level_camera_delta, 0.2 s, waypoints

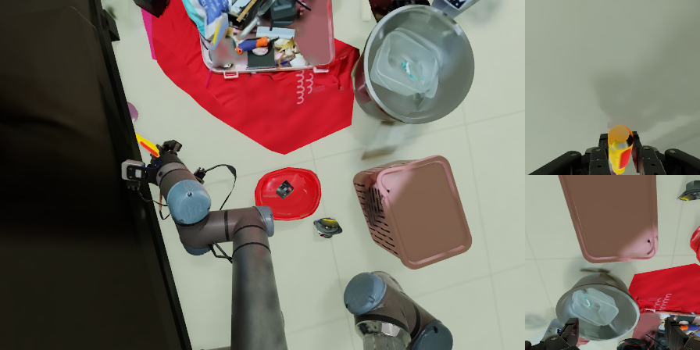R 457 241 -62, -6 87 49, -99 3 -17, 87. L -265 637 42, -52 76 38, -59 0 -81, 26. Camera 654, 8 100 -4, 100 -8 0

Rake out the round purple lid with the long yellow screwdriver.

L508500529500521500474
